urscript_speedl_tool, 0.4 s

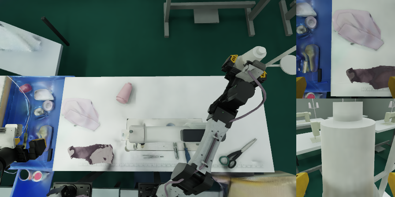R 375 587 270, 53 6 85, 85 0 -53, 94. L -479 623 -26, 0 89 46, 100 0 1, 94. Camera 928, -3 98 22, 100 3 0

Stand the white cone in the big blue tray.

speedl(in_tool([-0.004, 0.002, 0.031, 0.00, 0.00, 0.00]), a=5) # right
rq_move(0) # right
speedl(in_tool([0.000, 0.000, 0.000, 0.00, 0.00, 0.00]), a=5) # left
rq_move(0) # left
